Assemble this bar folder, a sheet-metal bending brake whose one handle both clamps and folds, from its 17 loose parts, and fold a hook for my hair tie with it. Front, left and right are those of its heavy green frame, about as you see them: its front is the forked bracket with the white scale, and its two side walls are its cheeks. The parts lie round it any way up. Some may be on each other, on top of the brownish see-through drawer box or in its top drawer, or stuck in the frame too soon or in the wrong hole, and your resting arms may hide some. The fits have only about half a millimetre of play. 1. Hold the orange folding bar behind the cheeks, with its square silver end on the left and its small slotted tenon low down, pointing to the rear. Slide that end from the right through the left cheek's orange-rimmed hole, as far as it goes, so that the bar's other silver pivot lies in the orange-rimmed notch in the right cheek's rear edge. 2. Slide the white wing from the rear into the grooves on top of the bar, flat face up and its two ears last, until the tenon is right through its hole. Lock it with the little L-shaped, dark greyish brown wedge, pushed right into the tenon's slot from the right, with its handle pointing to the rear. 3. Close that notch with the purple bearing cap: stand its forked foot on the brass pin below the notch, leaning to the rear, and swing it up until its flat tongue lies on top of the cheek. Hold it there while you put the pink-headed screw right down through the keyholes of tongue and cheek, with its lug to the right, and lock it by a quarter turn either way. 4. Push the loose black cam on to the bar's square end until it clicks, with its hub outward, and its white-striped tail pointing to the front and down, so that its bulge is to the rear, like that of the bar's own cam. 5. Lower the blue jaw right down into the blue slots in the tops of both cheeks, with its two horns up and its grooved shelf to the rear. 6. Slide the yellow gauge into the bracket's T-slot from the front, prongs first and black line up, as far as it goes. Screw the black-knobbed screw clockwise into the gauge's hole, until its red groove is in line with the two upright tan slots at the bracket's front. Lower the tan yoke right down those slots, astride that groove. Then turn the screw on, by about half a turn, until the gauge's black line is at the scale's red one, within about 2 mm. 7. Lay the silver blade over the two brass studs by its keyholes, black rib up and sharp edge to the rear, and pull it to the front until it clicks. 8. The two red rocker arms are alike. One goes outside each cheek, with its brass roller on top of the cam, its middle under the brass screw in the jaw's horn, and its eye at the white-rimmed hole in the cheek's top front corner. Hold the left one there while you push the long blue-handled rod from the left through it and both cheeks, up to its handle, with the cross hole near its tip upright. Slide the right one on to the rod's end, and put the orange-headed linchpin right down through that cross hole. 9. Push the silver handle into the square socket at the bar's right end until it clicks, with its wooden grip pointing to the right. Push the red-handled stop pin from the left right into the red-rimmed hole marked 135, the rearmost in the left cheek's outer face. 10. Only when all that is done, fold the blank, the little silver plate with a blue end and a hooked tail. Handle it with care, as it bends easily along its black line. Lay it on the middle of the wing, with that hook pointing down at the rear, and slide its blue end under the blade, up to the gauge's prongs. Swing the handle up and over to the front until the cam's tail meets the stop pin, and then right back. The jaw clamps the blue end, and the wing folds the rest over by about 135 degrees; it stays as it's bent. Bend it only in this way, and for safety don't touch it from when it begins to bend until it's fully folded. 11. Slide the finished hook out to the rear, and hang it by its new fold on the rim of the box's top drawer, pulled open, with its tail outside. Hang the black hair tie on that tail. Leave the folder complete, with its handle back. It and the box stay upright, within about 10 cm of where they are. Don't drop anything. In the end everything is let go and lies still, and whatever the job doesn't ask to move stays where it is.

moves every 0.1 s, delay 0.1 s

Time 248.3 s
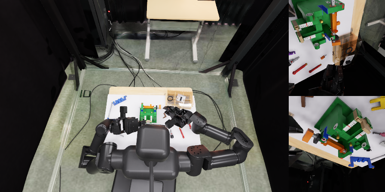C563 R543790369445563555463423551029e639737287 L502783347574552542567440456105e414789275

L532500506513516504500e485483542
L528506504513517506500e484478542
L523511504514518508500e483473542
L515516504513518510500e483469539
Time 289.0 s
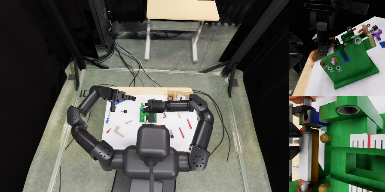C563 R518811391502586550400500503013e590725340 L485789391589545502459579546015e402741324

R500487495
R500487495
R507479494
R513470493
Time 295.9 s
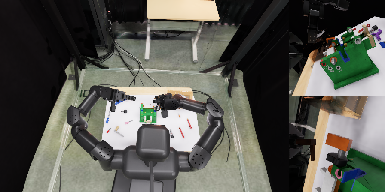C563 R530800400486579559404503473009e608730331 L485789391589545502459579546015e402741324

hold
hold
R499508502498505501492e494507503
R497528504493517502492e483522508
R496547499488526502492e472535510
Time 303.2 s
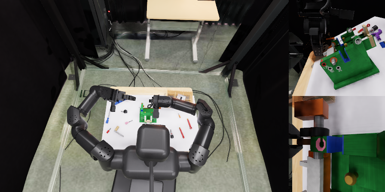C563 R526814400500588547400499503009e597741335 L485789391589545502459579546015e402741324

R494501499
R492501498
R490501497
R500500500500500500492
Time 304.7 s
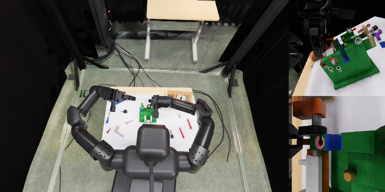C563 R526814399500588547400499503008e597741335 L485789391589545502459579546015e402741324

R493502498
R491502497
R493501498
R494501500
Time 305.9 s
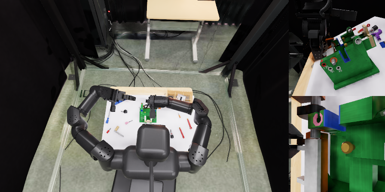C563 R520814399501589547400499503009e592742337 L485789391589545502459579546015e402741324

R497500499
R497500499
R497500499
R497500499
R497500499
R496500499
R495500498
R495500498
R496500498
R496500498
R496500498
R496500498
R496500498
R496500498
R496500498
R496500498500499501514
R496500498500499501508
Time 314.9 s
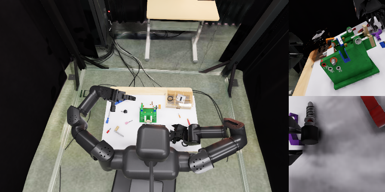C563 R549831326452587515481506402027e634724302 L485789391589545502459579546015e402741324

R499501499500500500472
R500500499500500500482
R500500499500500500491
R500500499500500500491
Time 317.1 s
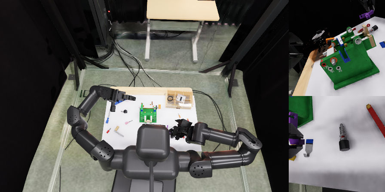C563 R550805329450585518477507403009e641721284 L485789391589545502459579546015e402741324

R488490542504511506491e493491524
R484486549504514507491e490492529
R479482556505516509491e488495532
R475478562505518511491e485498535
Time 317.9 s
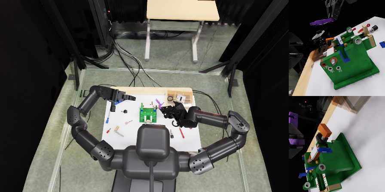C563 R533787378450564558426503433009e629719309 L485789391589545502459579546015e402741324

R476476561496529518491e474518534
R480481555492530517491e473522531
R484488547488531517491e472525528
R487495538486530516491e472526524
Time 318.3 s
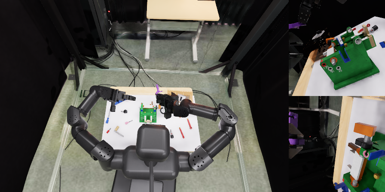C563 R527779398463560571407481467009e621725321 L485789391589545502459579546015e402741324

R491503528483528515491e474526520
R493509518481525514491e476526515
R494513511481522513491e478524512
R494515504481519511491e481522509
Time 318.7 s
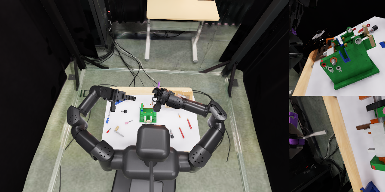C563 R524781408477571566409460512009e611734329 L485789391589545502459579546015e402741324

R495514500483515508491e484518506
R495511499488510506491e488514504
R497507499493506504491e493509502
R499504499497503502491e497504500
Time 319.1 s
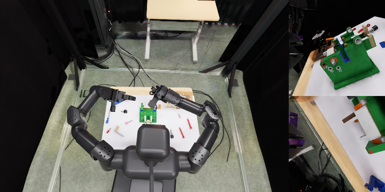C563 R523785408481582554418456537009e605741331 L485789391589545502459579546015e402741324

hold
hold
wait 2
R499500500498501502491e499501500
R500498502495505506491e498504500
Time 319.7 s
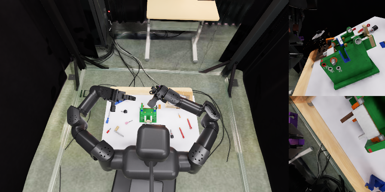C563 R523786408481583553420456540009e605742331 L485789391589545502459579546015e402741324

R502496505490512511491e496508500
R503496505484517516491e494512500
R504497504479520520491e493515499
R505498502474522524491e493518498
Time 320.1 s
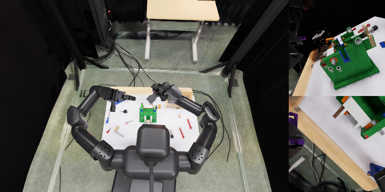C563 R523785409472588539441452566009e603746331 L485789391589545502459579546015e402741324

R505499498470523527491e493520496
R505499493467523528491e493522495
R504498489465521529491e493522494
R502496487464519529491e493521493
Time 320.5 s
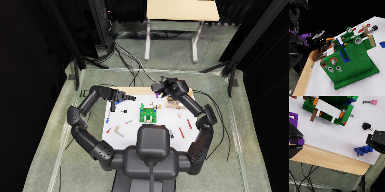C563 R524784406449585514477471593009e600752330 L485789391589545502459579546015e402741324

R503494487466516528491e494520493
R503492488470512527491e495518492
R504492490474509523491e496516493
R505493492480506517491e497512495
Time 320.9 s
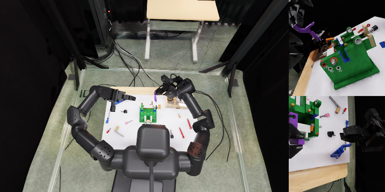C563 R525781400418557490501518598009e598760327 L485789391589545502459579546015e402741324

R503494496489504511491e498507496
R502498499496502505491e500504498
hold
hold
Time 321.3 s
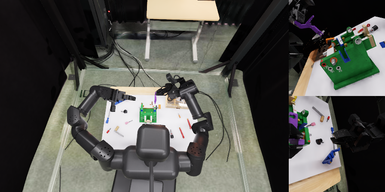C563 R526779398413548488502527596009e597763326 L485789391589545502459579546015e402741324

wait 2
R500511501e497504499
R500532501e493513495
R500541500e492515493
R500526498e495509495
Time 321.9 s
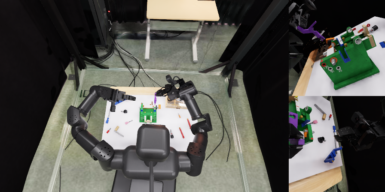C563 R526786399413548488501526596009e596765325 L485789391589545502459579546015e402741324

R500508499
hold
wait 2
R499502500
R499505499
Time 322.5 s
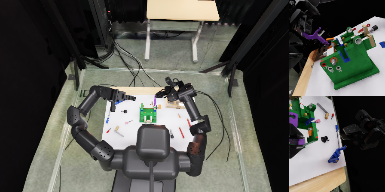C563 R526791399413548488502527596009e595767324 L485789391589545502459579546015e402741324

R500505498
R501504499
R501502500
R501502500
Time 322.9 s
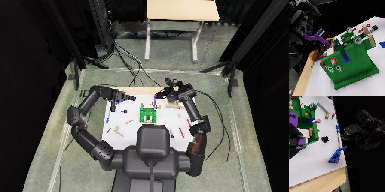C563 R526792398413547488501527596009e595767323 L485789391589545502459579546015e402741324

R501503500
R501504499
R501504499
R501504499
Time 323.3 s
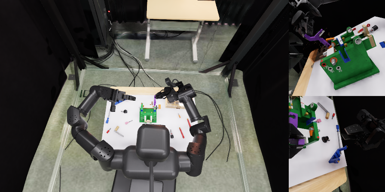C563 R526793398413547488501527596009e595768323 L485789391589545502459579546015e402741324

R501504499
R502506499
R502507499
R502505499
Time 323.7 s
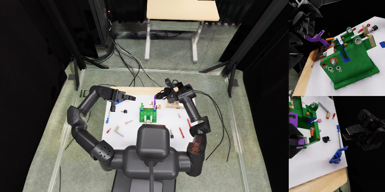C563 R525794398413547488501527596009e595768323 L485789391589545502459579546015e402741324

R502505499
R502506499
R502506499
R502507498
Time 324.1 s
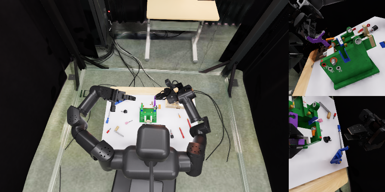C563 R526796397413547488501527596009e595769322 L485789391589545502459579546015e402741324

R502508498
R502507498
R502509498
R500500500500500500491
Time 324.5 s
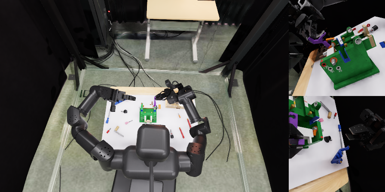C563 R526797397413547488501526596009e595770322 L485789391589545502459579546015e402741324

R500500500
R500497501
hold
hold
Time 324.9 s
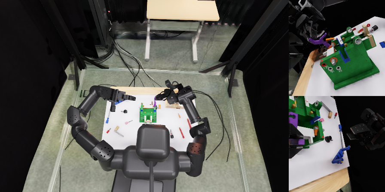C563 R526797397413547488501527596009e595770321 L485789391589545502459579546015e402741324

R500497501
R500496501
R501497501
R502499500500501499491
R501502499
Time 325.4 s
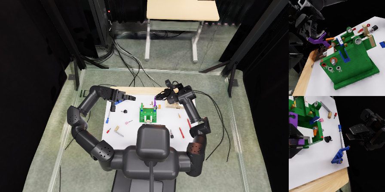C563 R526797397413547488501527596009e595770322 L485789391589545502459579546015e402741324

R502505499
R502506499
R502507498
R501509498
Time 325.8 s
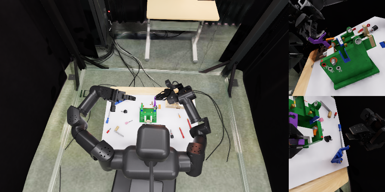C563 R526797397413547489502526597009e595770321 L485789391589545502459579546015e402741324

R501509498
R501507498
R501508498
R501508498
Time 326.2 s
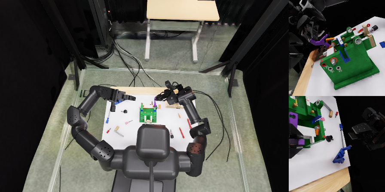C563 R526799396413548489502526596009e595771320 L485789391589545502459579546015e402741324

R501508498
R501508497
R501508497
R501508498
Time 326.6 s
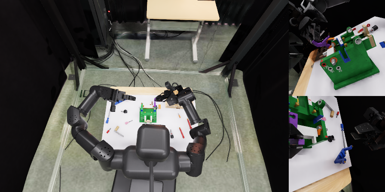C563 R526801396413547489502526596009e595772320 L485789391589545502459579546015e402741324

R501509498
R501511498
R500507498
R501504499
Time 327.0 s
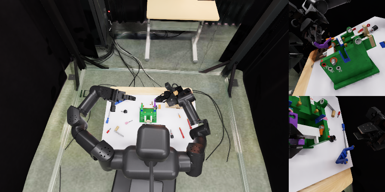C563 R526803395413548489502526596009e595772319 L485789391589545502459579546015e402741324

R501502500
R500502500
R500502500
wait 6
R501500498502500500491
R501499497505500500491
R501498496506500500491
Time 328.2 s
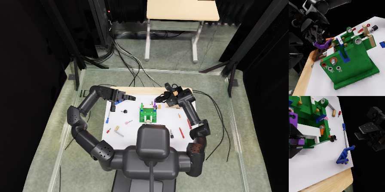C563 R526804394413548490502524597009e596773318 L485789391589545502459579546015e402741324

R501499496506500500491
R502499495506500500491
R502499495506500500491
R502499495506500500491
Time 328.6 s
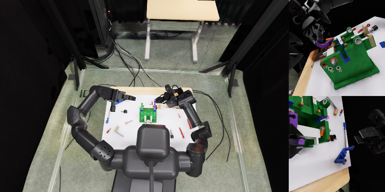C563 R526803393413549494502515599009e598775315 L485789391589545502459579546015e402741324

R501499495506500500491
R501499495506500500491
R502499496505500500491
R502499496505501500491
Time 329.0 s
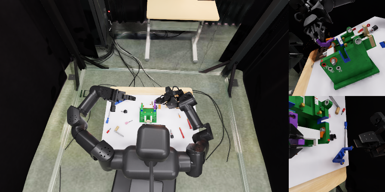C563 R526802392413549498502508600009e600776312 L485789391589545502459579546015e402741324

R501500496505501500491
R501499495506500499491
R501499494507500499491
R501500496505500500491
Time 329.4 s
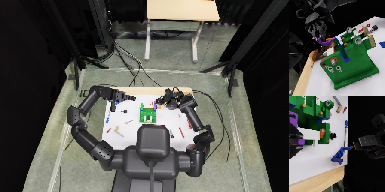C563 R526801390413549503502498600009e602777308 L485789391589545502459579546015e402741324

R502501498
R502501499
R501501499
R501501499
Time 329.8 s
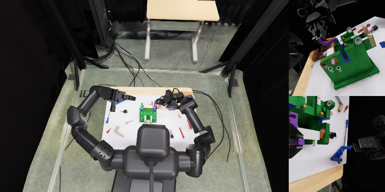C563 R526801390413549504503496600009e603778307 L485789391589545502459579546015e402741324

R502501499
R502501499
R501501499
R501501499
R501501499
R501501499
R501501499
R501501499
R501501499
R501500499
L502500501e500501500
L507500503501499500500e501503500
L514500505503497498500e501507499
L521499508505496496500e501511498
L526498510506494496500e503515497
L530495513506492495500e504518497
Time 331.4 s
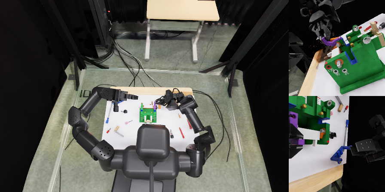C563 R526801390413549504503496600009e603778307 L491789395590543509458577548015e403744324

L533491514506490493500e504521495
L531488517506487492500e505523493
L528485519504484490500e505526491
L521482521501481489500e505528489
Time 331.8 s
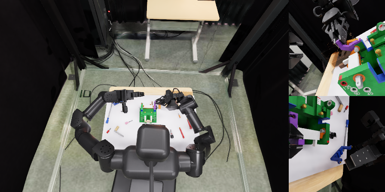C563 R526801390413549504503496600009e603778307 L503785402590533529457577547015e404753322

L513482521498478489500e506529486
L502484521495475489500e505529483
L490489519491474488500e505530480
L478495516486473487500e505530477
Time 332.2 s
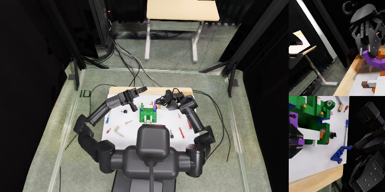C563 R526801390413549504503496600009e603778307 L506779413577522560456586524015e407766314

L467504511482471487500e505529474
L460514503478471488500e505528471
L455525493474473488500e505526469
L451532483472474487500e504524467
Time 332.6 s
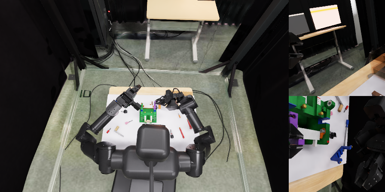C563 R526801390413549504503496600009e603778307 L489784416551535578470593478015e409777303

L451539473469476486500e504521465
L455543461467478486500e504518464
L459543452467480486500e503515463
L467542444468482486500e503513463
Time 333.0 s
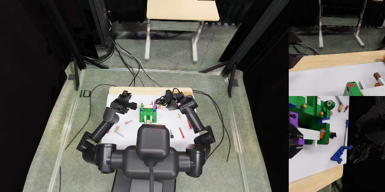C563 R526801390413549504503496600009e603778307 L472800404536560571497577437015e410784292

L473538439469484486500e503510464
L480532436471487486500e503507465
L485525438473489487500e502505468
L490519441475490488500e502503472
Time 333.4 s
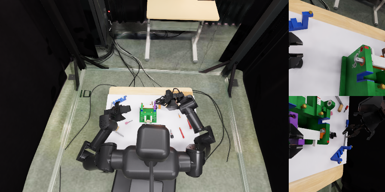C563 R526801390413549504503496600009e603778307 L462815379537580547524540412015e411787278

L494512447479491489500e502502475
L497508454482493490500e502501478
L499505463486495491500e501500482
L499502474490496494500e501499487
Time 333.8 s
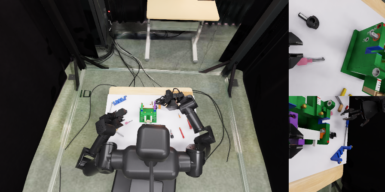C563 R526801390413549504503496600009e603778307 L460820358546585527538508408015e412788268

L499501484494498497500e501500493
L500500494e500500497
hold
hold
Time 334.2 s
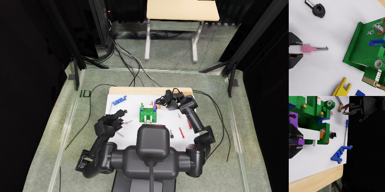C563 R526801390413549504503496600009e603778307 L460820353549585522541500409015e412788265

hold
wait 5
L502505502500500500522
L505510503500500500522
L509513503500500500515
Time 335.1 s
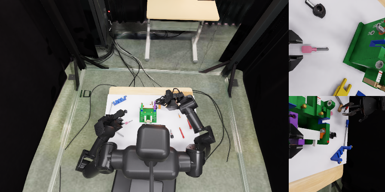C563 R526801390413549504503496600009e603778307 L460822353548585522541500409033e413788265

L508512503
L508512503
L508512504
L508512504
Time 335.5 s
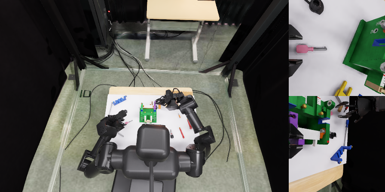C563 R526801390413549504503496600009e603778307 L463827354548585522541500409036e415790265

L507511504
L507511504
L506508503
L504505502
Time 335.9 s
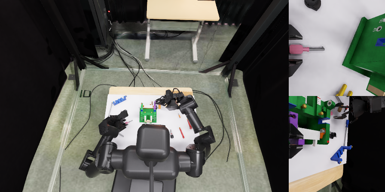C563 R526801390413549504503496600009e603778307 L466832355548585521541500409036e417791266

L502502502
L502501502
L501500502500500500464
L501499501500500500464
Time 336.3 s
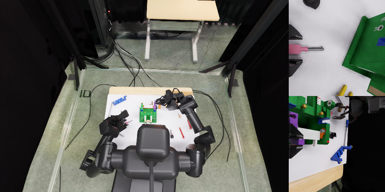C563 R526801390413549504503496600009e603778307 L466832355548585522541500409030e417791266

L501500500500500500476
L501500500500500500484
L501500500500500500484
L501500500500501500484
L501495500
L501489500
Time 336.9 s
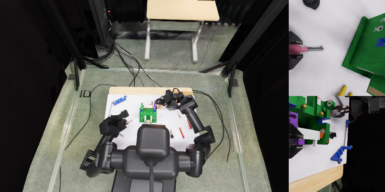C563 R526801390413549504503496600009e603778307 L466832355548585521541499409017e417791267

L501485502
L501485502
L487478495
L474471489
